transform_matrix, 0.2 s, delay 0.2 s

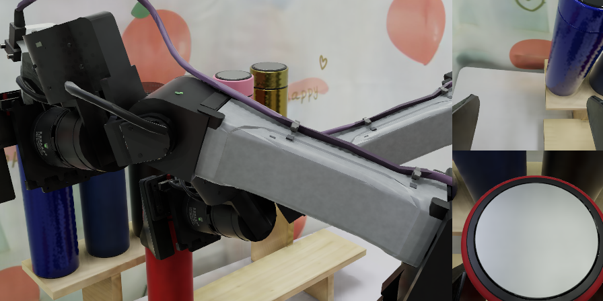R 316 169 232, 96 9 -27, 10 -100 2, 64. L 291 346 371, 96 8 -26, 8 -100 0, 84. Camera -326 531 631, 76 -54 -36, -58 -81 0
right matrix: 0.269 0.096 0.959 0.316 0.042 -0.995 0.087 0.169 0.962 0.017 -0.271 0.232; gripper: 0.064
left matrix: 0.257 0.082 0.963 0.291 0.026 -0.997 0.078 0.346 0.966 0.005 -0.258 0.371; gripper: 0.084

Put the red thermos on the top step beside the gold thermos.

right matrix: 0.269 0.095 0.958 0.316 0.034 -0.995 0.090 0.170 0.963 0.008 -0.271 0.243; gripper: 0.023
left matrix: 0.257 0.082 0.963 0.291 0.026 -0.997 0.078 0.346 0.966 0.005 -0.258 0.372
